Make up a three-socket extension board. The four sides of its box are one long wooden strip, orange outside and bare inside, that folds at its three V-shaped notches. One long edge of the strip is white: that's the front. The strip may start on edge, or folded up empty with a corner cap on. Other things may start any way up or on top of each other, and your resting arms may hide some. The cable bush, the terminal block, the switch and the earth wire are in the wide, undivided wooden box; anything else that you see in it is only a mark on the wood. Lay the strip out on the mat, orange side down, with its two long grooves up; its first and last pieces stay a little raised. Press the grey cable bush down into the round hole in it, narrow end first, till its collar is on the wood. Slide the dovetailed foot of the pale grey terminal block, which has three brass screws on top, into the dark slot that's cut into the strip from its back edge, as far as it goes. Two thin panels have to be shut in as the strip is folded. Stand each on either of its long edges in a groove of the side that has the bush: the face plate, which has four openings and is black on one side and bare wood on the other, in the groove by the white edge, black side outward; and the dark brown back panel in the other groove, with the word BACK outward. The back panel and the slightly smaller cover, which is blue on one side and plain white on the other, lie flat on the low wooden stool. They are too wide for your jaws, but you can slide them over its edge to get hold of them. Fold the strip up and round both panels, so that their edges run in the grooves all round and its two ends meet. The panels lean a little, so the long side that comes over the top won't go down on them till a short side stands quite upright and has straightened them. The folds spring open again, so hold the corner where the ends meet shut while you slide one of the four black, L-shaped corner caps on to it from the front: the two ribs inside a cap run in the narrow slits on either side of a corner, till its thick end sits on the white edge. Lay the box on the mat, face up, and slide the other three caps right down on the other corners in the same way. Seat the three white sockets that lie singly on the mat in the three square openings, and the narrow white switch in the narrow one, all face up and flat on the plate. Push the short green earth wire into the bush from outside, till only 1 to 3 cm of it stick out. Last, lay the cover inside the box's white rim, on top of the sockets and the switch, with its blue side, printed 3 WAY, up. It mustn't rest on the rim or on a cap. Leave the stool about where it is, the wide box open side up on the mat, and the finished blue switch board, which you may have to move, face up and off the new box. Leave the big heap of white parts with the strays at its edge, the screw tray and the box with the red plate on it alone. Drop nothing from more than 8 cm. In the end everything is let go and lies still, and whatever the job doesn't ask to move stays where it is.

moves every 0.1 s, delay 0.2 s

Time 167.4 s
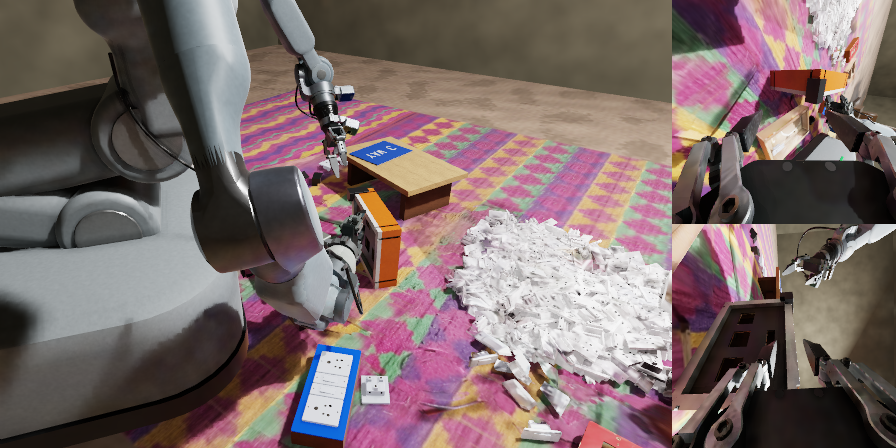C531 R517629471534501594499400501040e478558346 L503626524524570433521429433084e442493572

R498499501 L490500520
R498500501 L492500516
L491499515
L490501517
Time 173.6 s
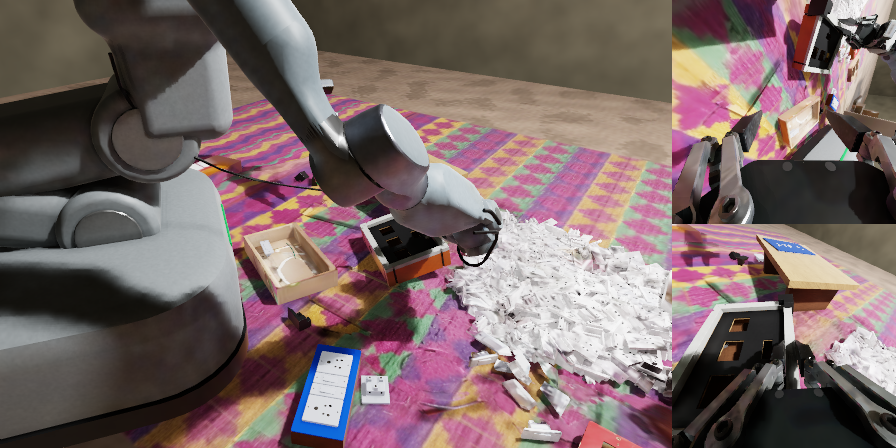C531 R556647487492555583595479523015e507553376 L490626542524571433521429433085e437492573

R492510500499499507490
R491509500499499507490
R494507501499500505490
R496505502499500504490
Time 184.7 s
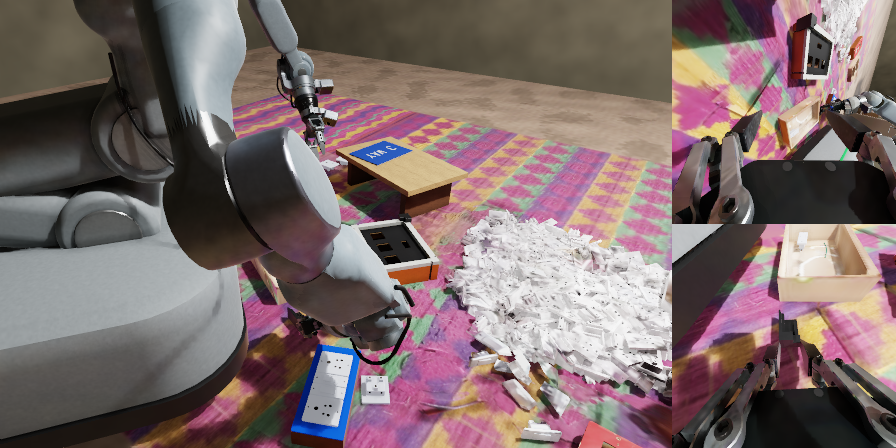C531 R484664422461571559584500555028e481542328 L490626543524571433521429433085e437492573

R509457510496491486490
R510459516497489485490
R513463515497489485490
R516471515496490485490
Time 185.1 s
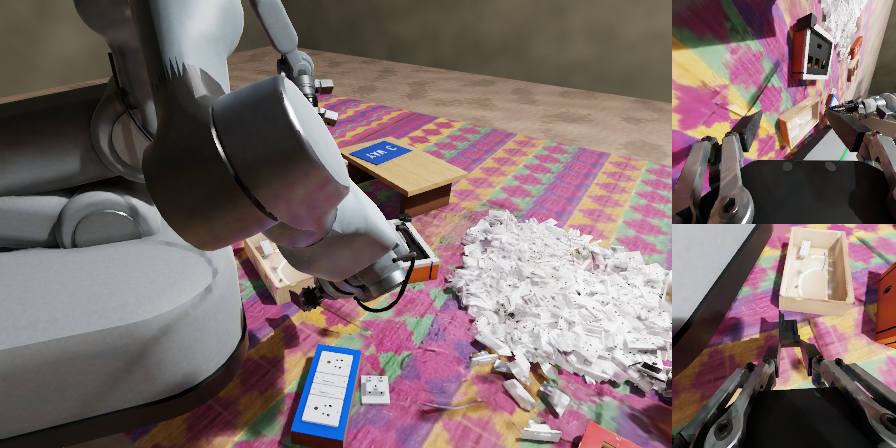C531 R487649422468580550578492562028e483532321 L490626543524571433521429433085e437492573

R518477515496490485490
R521482517496490485490
R523486518495490485490
R525489520495490486490e509516516
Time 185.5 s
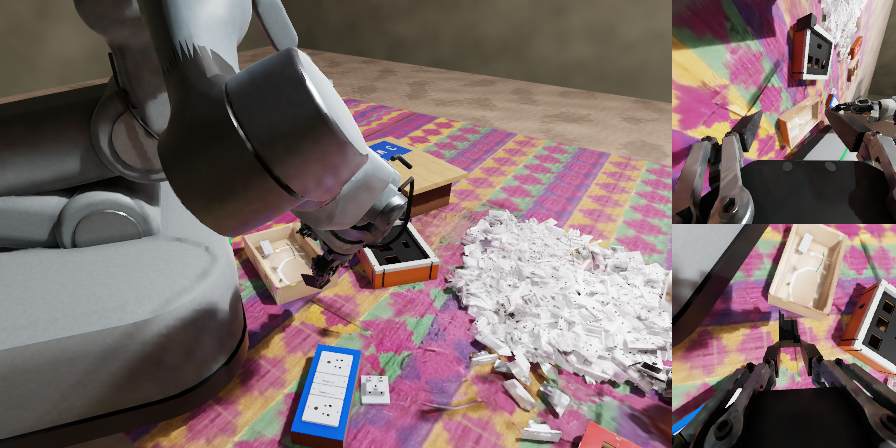C531 R496639427482591539563480575028e487530321 L490626543524571433521429433085e437492573

R527492520495490486490e509518518
R530495520495491485490
R530497519495491485490
R529499519495490485490
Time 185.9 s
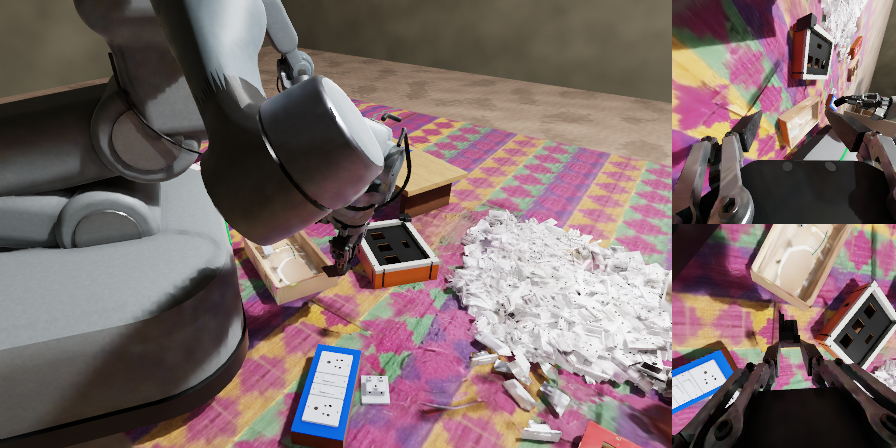C531 R508636434498596529546475585028e491536328 L490626543524571433521429433085e437492573

R530500518494490485490
R530500517494491485490
R531500517494491485490
R531501516494491486490
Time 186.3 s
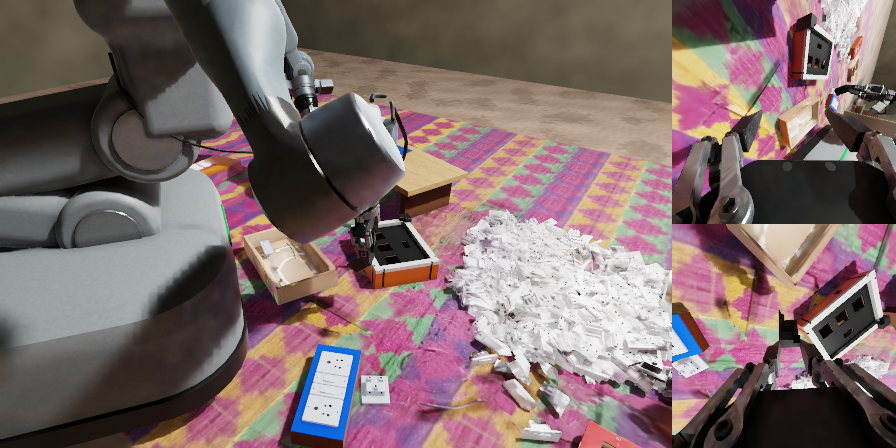C531 R519636441514596523530474592028e497541337 L490626543524571433521429433085e437492573

R531501517494490486490
R532501516494490485490
R531501516494491485490
R531502515493491485490e508508524
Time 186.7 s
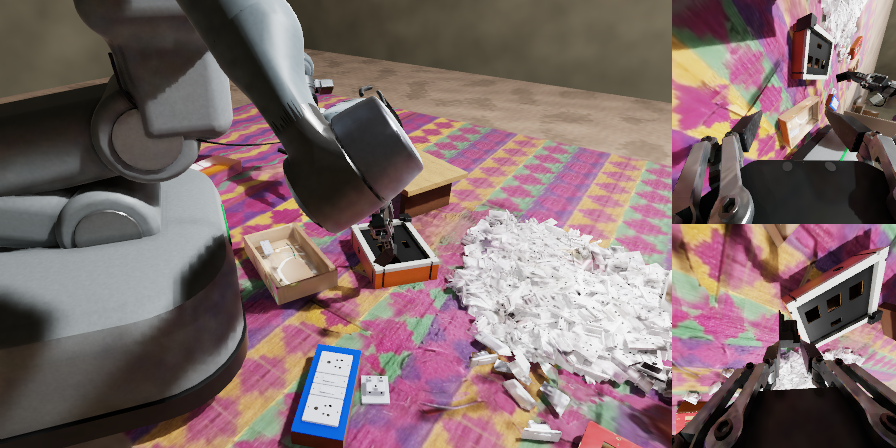C531 R534635450535592518508478597028e503545348 L490626543524571433521429433085e437492573

R531502516493491485490
R531502515493491485490
R530501513494492486490
R519502507496495492490
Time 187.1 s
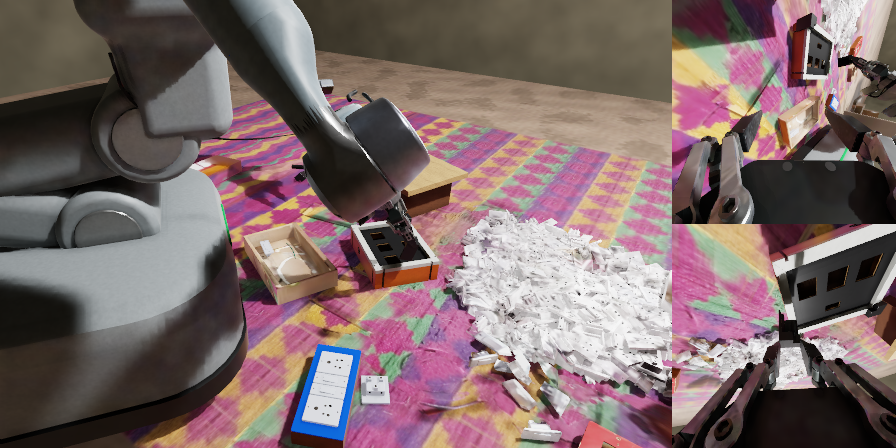C531 R547635457553583516491487599028e506548357 L490626543524571433521429433085e437492573

R516502506496496493490
R518501508496495492490
R516501508497495493490
R514501505498497494490
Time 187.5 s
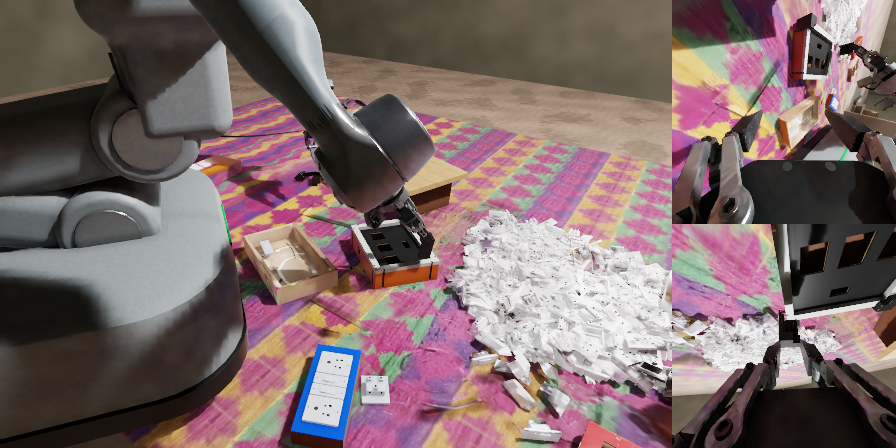C531 R553636461561578516483493598028e509548363 L490626543524571433521429433085e437492573

R510501503498498496490
R506503503499498497490
R506505502
R505507501499499498490
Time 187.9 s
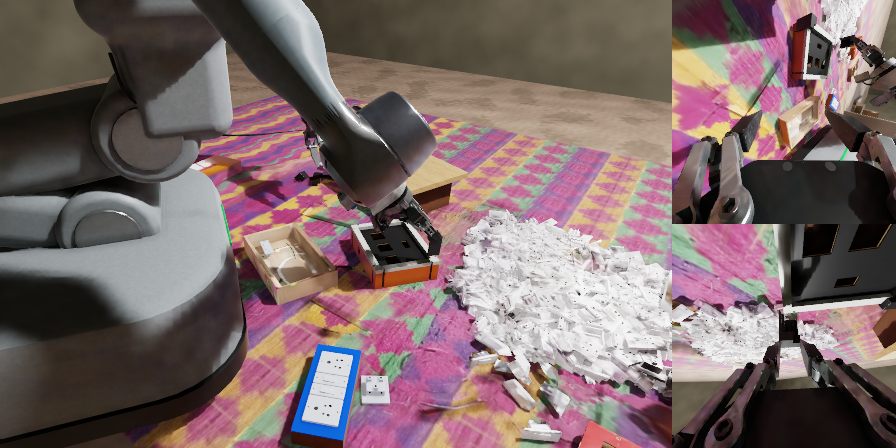C531 R558636463566573517478498597028e510549366 L490626543524571433521429433085e437492573

R505506501
R504507501498499499490
R504505500499499498490
R502502500
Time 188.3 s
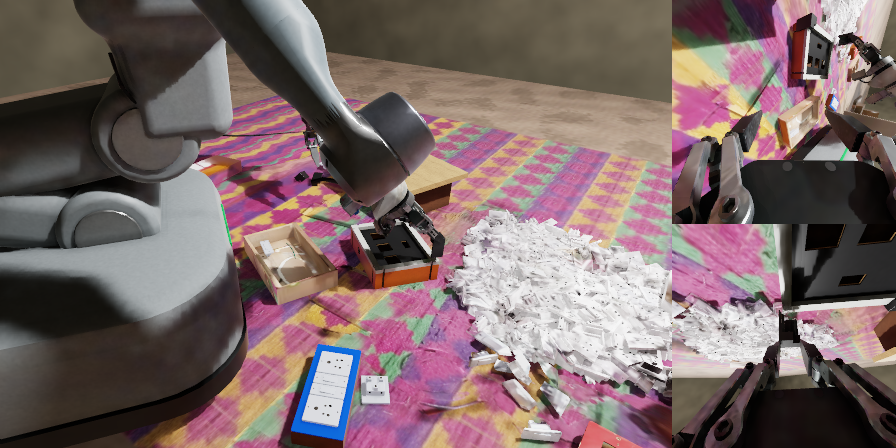C531 R559639464568572517477499597028e510549368 L490626543524571433521429433085e437492573

R501502499
R500501499
hold
hold
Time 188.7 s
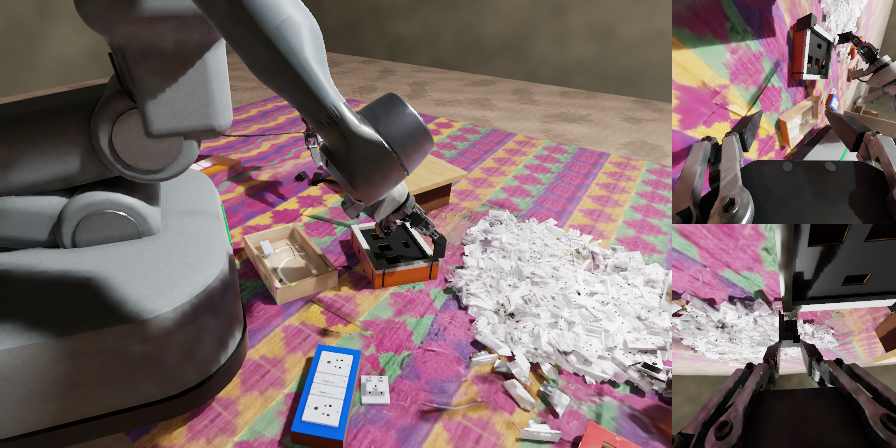C531 R560639464569571517476500597028e509549369 L490626543524571433521429433085e437492573

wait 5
R500507499
R499513499500499500490
R497511500
R495505502
R497502503
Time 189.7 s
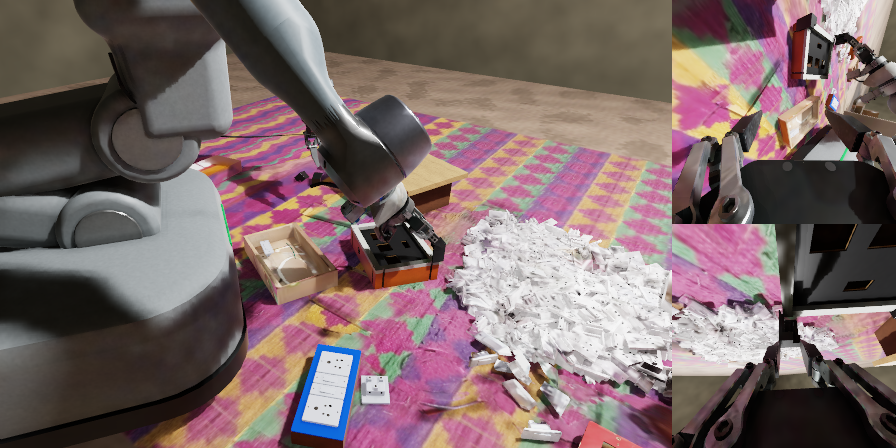C531 R560642464568571518475500597028e509550369 L490626543524571433521429433085e437492573

R498503501
R499505500
R499506500
R500509499
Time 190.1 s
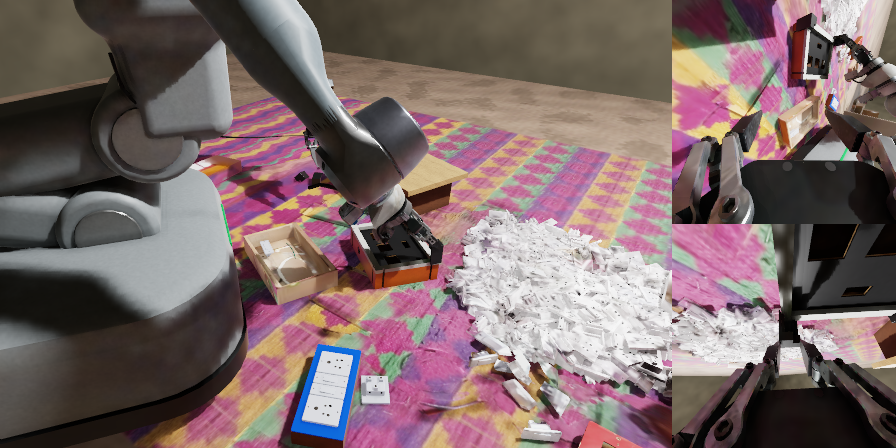C531 R559643464568571518475500597028e508551370 L490626543524571433521429433085e437492573

R500511499
R500512499
R500511500
R500510500
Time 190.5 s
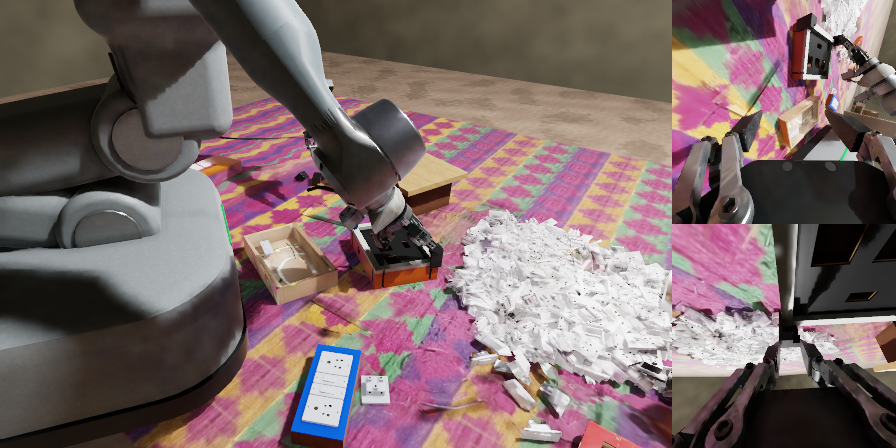C531 R559647464568571518475500597028e508552371 L490626543524571433521429433085e437492573

R500506500
R500505500
R500506500
R500508500
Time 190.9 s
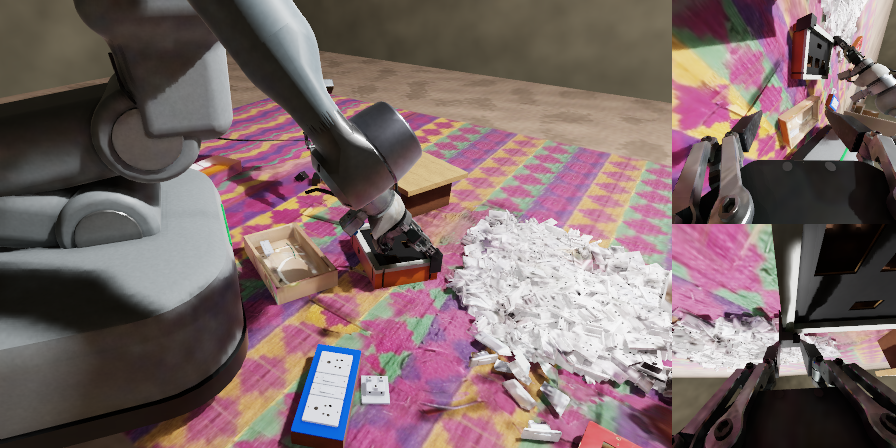C531 R559649464568571518475500597028e507552372 L490626543524571433521429433085e437492573

R500507500
R500504500
R500503500
R500503500
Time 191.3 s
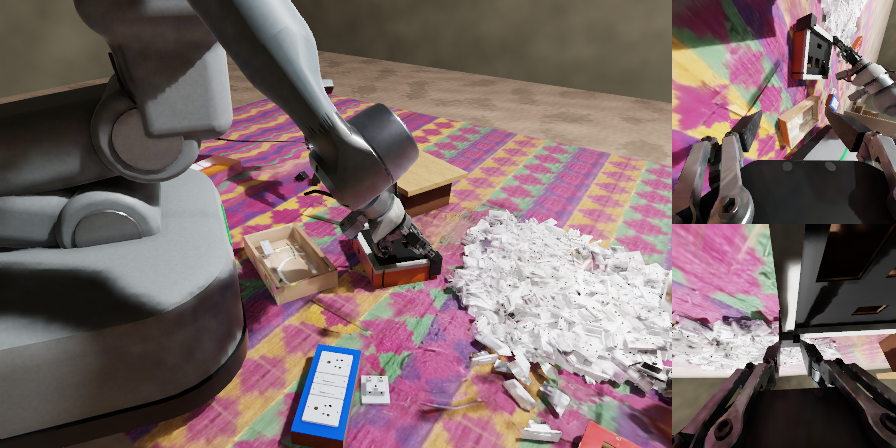C531 R559651464569571518475500597028e506553373 L490626543524571433521429433085e437492573

R499502499
R499502499
R499502499
R499503499
R499502499
R499502499
R499502499
R499502499
R499502499
R499502499
R499502499499500500514
R499502499499500500513
R499502499500500500511
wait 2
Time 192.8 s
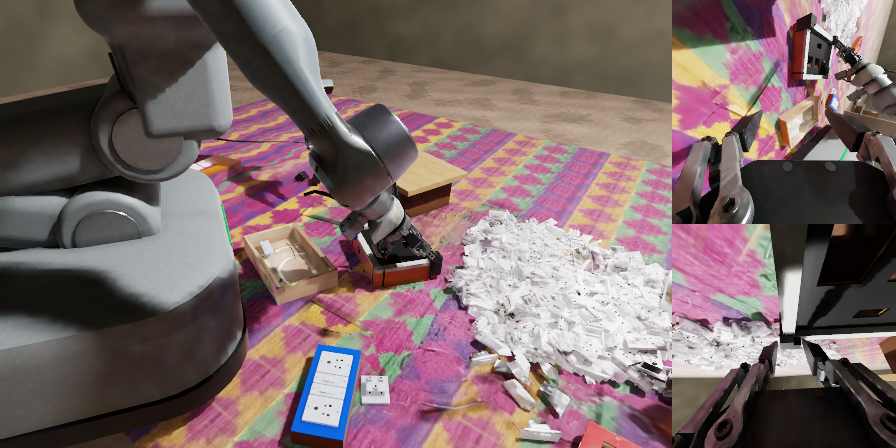C531 R559652464568571518475500597039e506553373 L490626543524571433521429433085e436492573

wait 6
R496495499 L499505505505495500500
R492491498 L498509510511489500500
R485484492 L497508507512487499495
R480480486 L498507503511487499495
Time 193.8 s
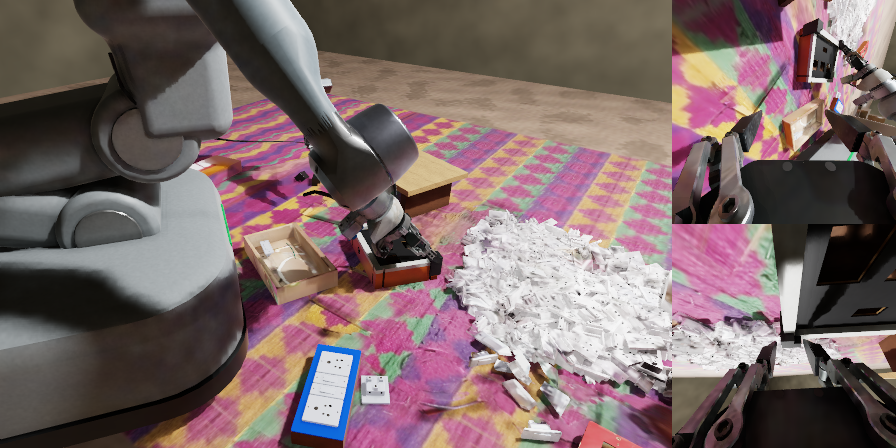C531 R558651464569570518475500597040e506553371 L490628546528575440525434429085e433491574

R484483477 L498506502509489499493
R489487472 L498504501507492499500
R493489466 L499505502507492499500
R494493479 L499503500504495500500
